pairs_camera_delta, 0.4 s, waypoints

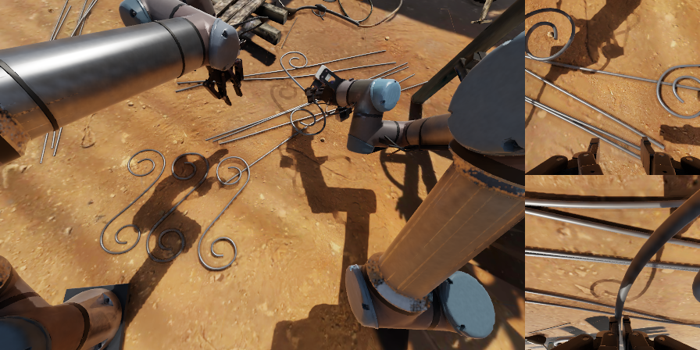R 172 -312 750, -45 -38 81, -84 50 -24, 7. L -94 -249 644, 23 53 81, -64 71 -28, 45. Camera 673, 4 -38 -92

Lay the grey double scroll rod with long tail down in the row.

R: position x=-106 y=+80 z=-50 rotation rx=+1.6 ry=-9.0 rz=-22.0 grip=-7 | L: position x=+88 y=-36 z=+20 rotation rx=-3.4 ry=-2.0 rz=-9.8 grip=+1
